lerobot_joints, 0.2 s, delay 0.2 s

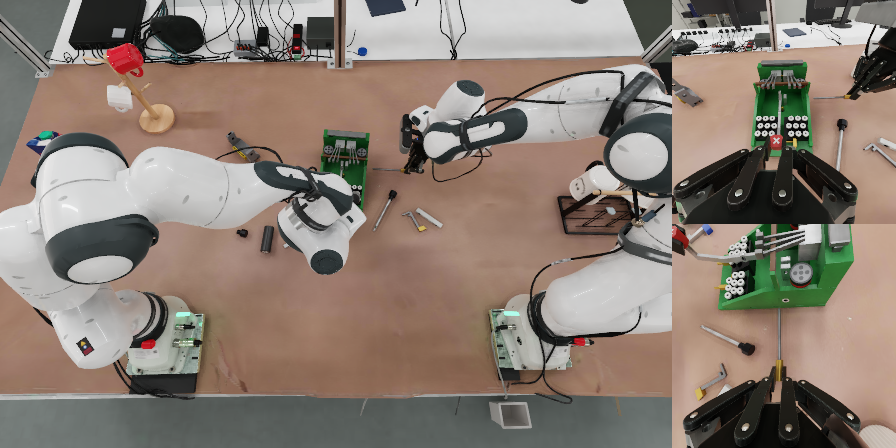R joints -1 27 30 -126 4 152 -62, 477 -212 56, -7 25 -97, 99 -9 -9, 13. L joints -55 23 -14 -126 86 137 -133, 335 21 103, 71 -8 -70, -11 -99 0, 20. Camera -88 20 1054, 35 1 -94, 0 -100 -1
{"right_j1.pos": -1.2, "right_j2.pos": 27.2, "right_j3.pos": 30.2, "right_j4.pos": -125.7, "right_j5.pos": 4.0, "right_j6.pos": 152.0, "right_j7.pos": -61.7, "right_grip.pos": 14, "left_j1.pos": -54.6, "left_j2.pos": 22.8, "left_j3.pos": -13.6, "left_j4.pos": -126.3, "left_j5.pos": 86.4, "left_j6.pos": 137.0, "left_j7.pos": -132.9, "left_grip.pos": 23}

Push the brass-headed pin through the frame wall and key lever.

{"right_j1.pos": 0.3, "right_j2.pos": 30.0, "right_j3.pos": 28.7, "right_j4.pos": -123.4, "right_j5.pos": 6.3, "right_j6.pos": 152.0, "right_j7.pos": -62.5, "right_grip.pos": 0, "left_j1.pos": -54.6, "left_j2.pos": 22.8, "left_j3.pos": -13.6, "left_j4.pos": -126.3, "left_j5.pos": 86.4, "left_j6.pos": 137.0, "left_j7.pos": -132.9, "left_grip.pos": 0}
